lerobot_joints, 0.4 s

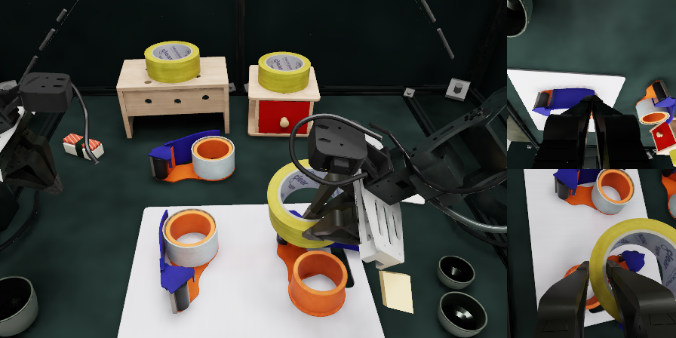R joints 37 0 18 -42 56 59, -172 -69 154, 23 64 -73, 97 -9 22, 18. L joints -39 -43 52 21 64 -53, -79 266 141, 6 -44 -90, 99 11 1, 0. Camera -502 23 510, 77 -5 -63, -5 -100 2
{"right_j1.pos": 37.2, "right_j2.pos": 0.1, "right_j3.pos": 18.4, "right_j4.pos": -41.9, "right_j5.pos": 55.7, "right_j6.pos": 58.8, "right_grip.pos": 32, "left_j1.pos": -38.6, "left_j2.pos": -42.9, "left_j3.pos": 52.1, "left_j4.pos": 20.7, "left_j5.pos": 63.7, "left_j6.pos": -52.8, "left_grip.pos": 0}

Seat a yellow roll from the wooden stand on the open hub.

{"right_j1.pos": 45.0, "right_j2.pos": 1.7, "right_j3.pos": 22.2, "right_j4.pos": -50.7, "right_j5.pos": 54.2, "right_j6.pos": 68.6, "right_grip.pos": 0, "left_j1.pos": -38.6, "left_j2.pos": -42.9, "left_j3.pos": 52.1, "left_j4.pos": 20.7, "left_j5.pos": 63.7, "left_j6.pos": -52.8, "left_grip.pos": 0}
